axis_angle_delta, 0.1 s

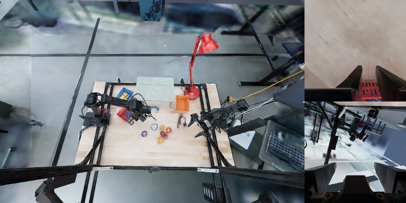R -127 -249 198, -59 81 -2, -76 -56 -32, 79. L 1 143 86, 0 1 -100, -75 66 0, 16. Camera -307 26 1043, 43 0 -90, 1 -100 0

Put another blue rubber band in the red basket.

right position: 0.0 0.0 0.0; rotation: -0.99 -0.01 -0.11 0.1
left position: -1.1 -4.6 -0.3; rotation: 0.00 0.01 1.00 17.8; gripper: 1.6
